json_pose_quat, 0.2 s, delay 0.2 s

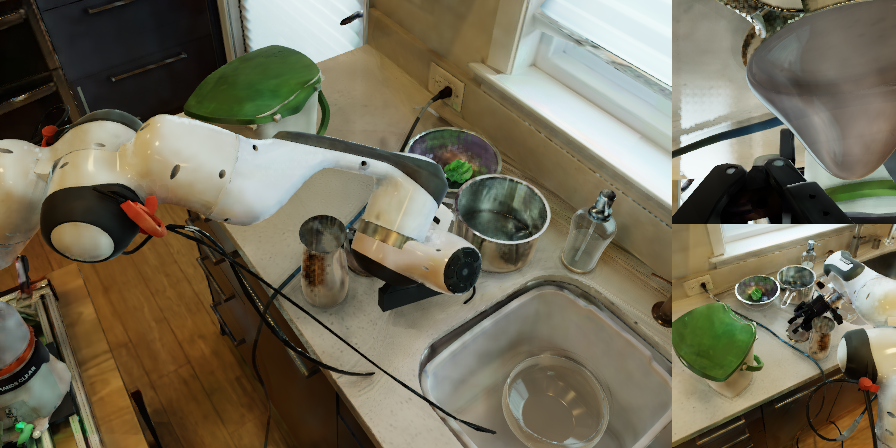R 657 -106 48, 6 81 -59, -99 14 9, 51. Camera 236 -734 907, 33 58 -74, 87 -50 -1
{"arm": {"position": [0.657, -0.106, 0.048], "rotation": [0.314, -0.569, 0.685, 0.328], "gripper": 0.051}}

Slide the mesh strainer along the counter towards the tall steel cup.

{"arm": {"position": [0.657, -0.115, 0.084], "rotation": [0.300, -0.571, 0.691, 0.327], "gripper": 0.076}}
